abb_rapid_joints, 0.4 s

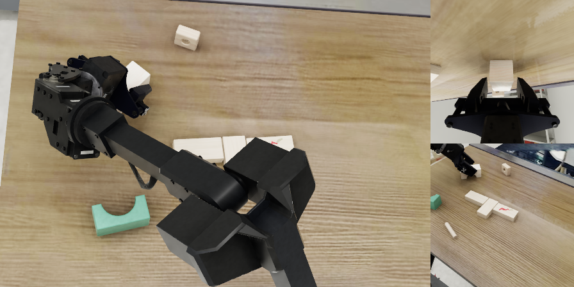R joints 42 38 -2 -53 61 113, 379 189 30, 53 -47 -71, 67 75 0, 45. Camera -8 212 738, 39 -16 -90, -6 -99 15
MoveAbsJ [41.6,37.6,-2.3,-53.3,61.3,113.4], vmax, fine, tool0;
g_MoveTo 45.3;

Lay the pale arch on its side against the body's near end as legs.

MoveAbsJ [41.9,38.8,-1.5,-54.4,60.0,115.2], vmax, fine, tool0;
g_MoveTo 18.9;
